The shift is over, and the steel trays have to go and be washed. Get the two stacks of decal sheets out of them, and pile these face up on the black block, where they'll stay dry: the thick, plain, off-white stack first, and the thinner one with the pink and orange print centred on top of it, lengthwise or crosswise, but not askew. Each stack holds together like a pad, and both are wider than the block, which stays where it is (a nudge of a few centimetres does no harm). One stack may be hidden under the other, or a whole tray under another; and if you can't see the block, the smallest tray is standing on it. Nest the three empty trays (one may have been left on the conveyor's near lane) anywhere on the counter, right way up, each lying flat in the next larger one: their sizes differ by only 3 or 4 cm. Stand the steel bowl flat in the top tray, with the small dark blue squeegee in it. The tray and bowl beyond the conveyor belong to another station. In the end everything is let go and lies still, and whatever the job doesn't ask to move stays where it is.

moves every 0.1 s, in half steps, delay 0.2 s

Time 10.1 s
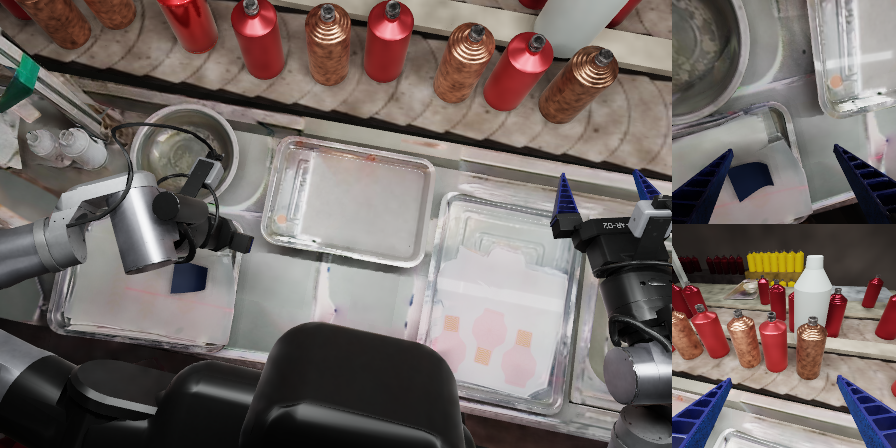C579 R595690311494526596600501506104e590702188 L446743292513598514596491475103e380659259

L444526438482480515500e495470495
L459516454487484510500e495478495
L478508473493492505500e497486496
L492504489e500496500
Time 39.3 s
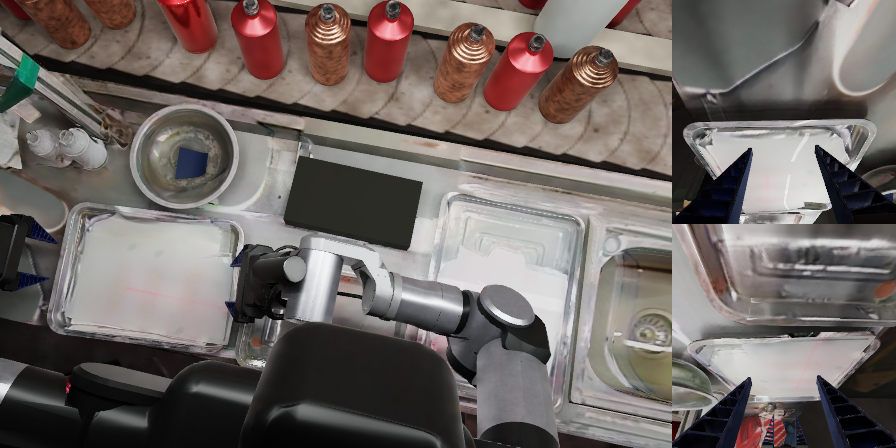C579 R453751274450587506489501401065e555698253 L369754285525597497512500599065e375641248

R505510507
R507506507
R505504505
R505504505
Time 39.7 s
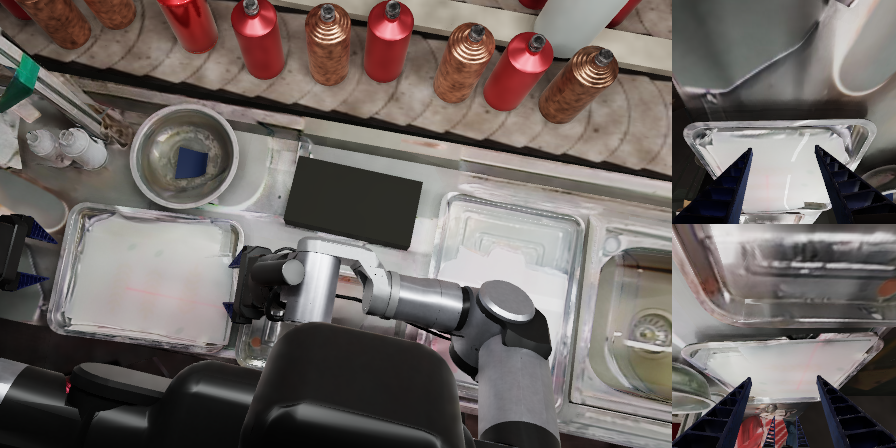C579 R452752274450586505489500401065e555697254 L369754285525597497512500599065e375641248

R505504505
R505504505
R505502505
R505502503
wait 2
R500508500 L504508499
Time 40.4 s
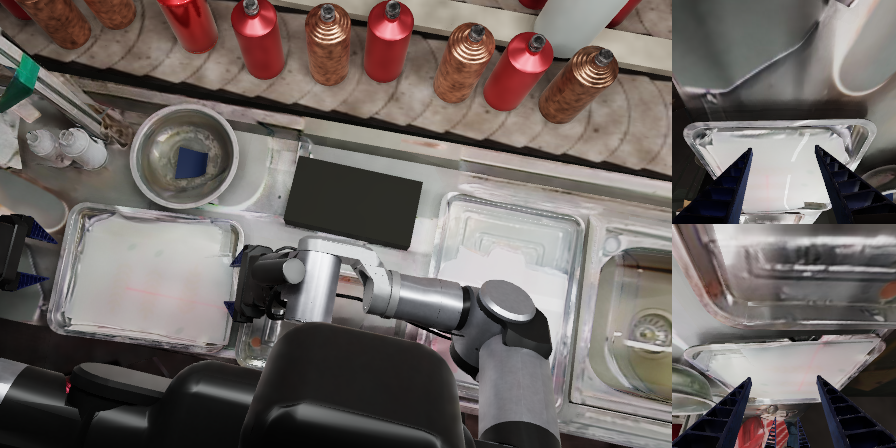C579 R452753274450586506488500401065e555697254 L369754285525597497512500599065e375642248

R498516500 L506516497
R498516500 L506516497
R496514499 L505516495
R494518499e495492509 L505518493
R496516499e498488512 L505516493
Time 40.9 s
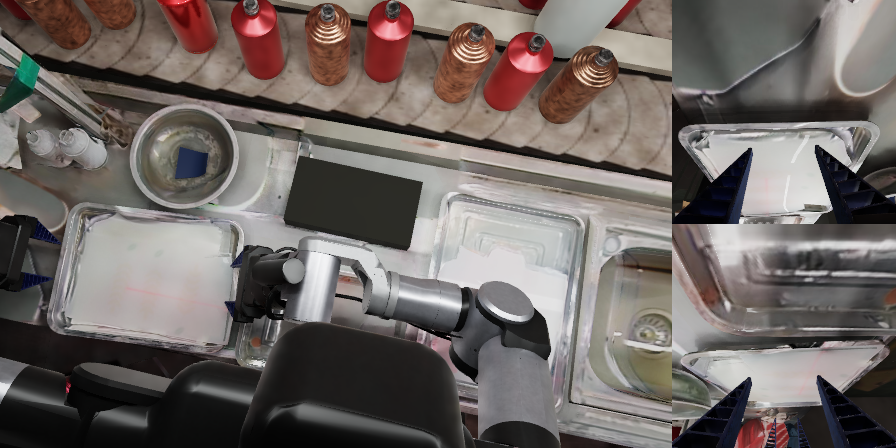C579 R452756274450586506488500401065e555697254 L370756285525597497512500599065e375643248

R500516500 L505518493
R498518500 L505520493
R498516500 L505516493
R496514501 L503516493
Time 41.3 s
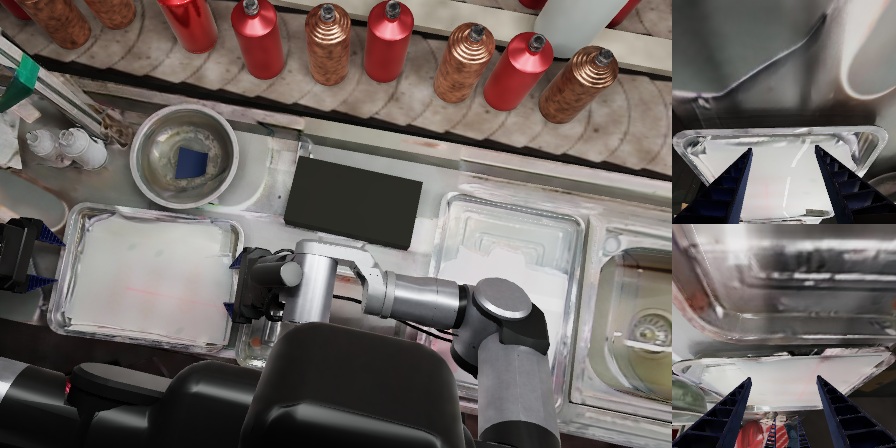C579 R451759274450586506488500401065e555697255 L371759284526597497512500599065e375645248

R496518501 L503520493
R496514501e495492509 L501516494
R498514500e496490511 L499516496
R498516502 L500520498
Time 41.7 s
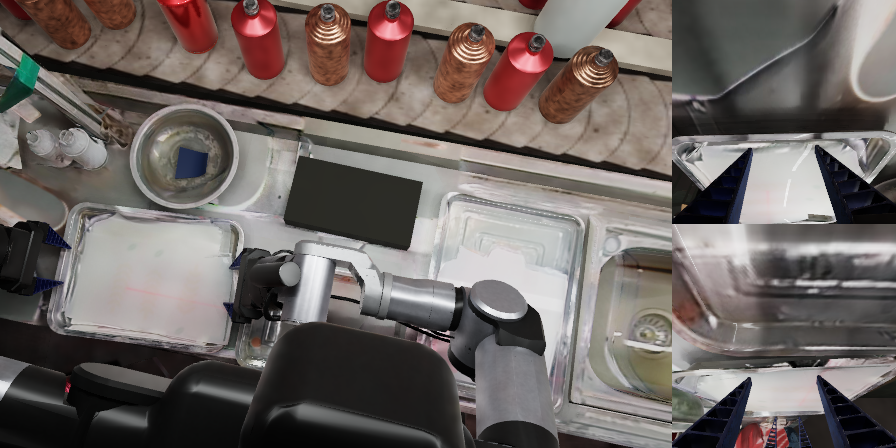C579 R450762274450586506488499401065e554697255 L372762284526597497512500599065e375647249

R498520500 L502520498
R496518499 L500520500
R494512501 L506512499
R490506502 L512504498
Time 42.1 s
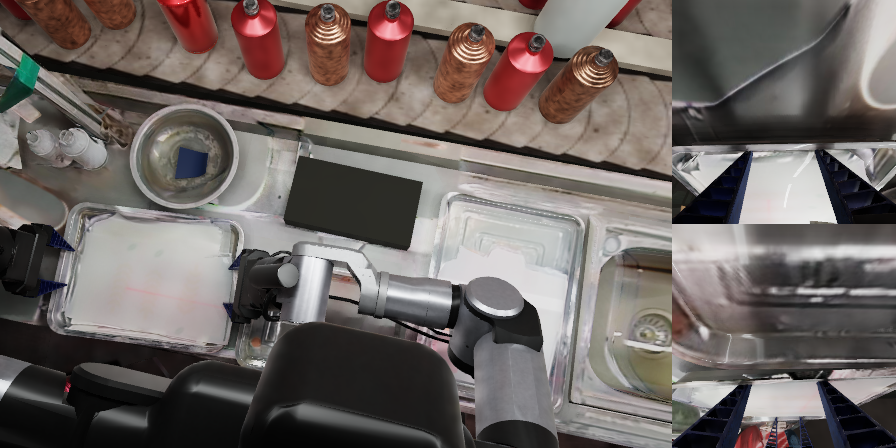C579 R449765274450586506488500401065e552697256 L372766283526597497512500599065e375649249

R492500501e492488511 L508502499
R494498501e494486513 L508502497
R494500503 L510502497
R494500501 L510500497
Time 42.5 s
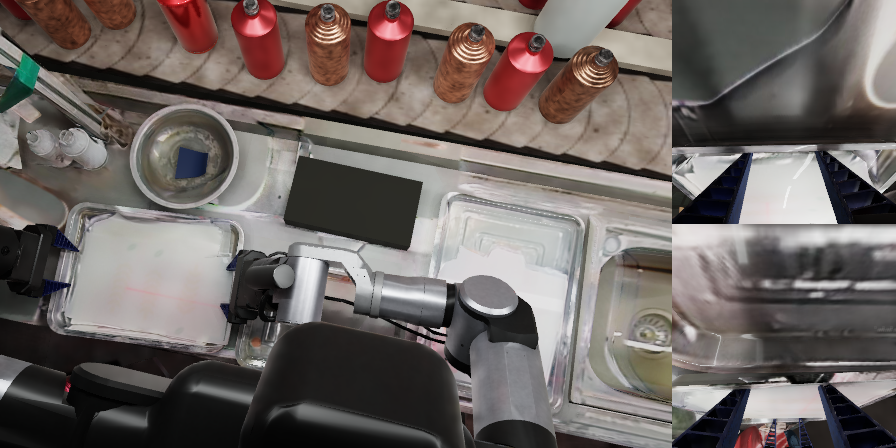C579 R448766274450586506488500401065e551696256 L374766283526597497512500599065e375649249

R492496499 L512500496
R490492500 L516500496
R490492500 L514500496
R490492500e494488511 L514500496
